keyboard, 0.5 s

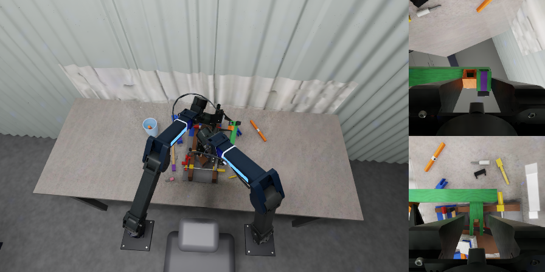R 84 932 412, 24 92 31, -22 36 -91, 37. L 121 917 552, 93 35 -9, 22 -36 91, 45. Camera 1173, 0 88 47, 100 0 0

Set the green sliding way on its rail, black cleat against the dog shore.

R> a1 r6 s2 L> x45
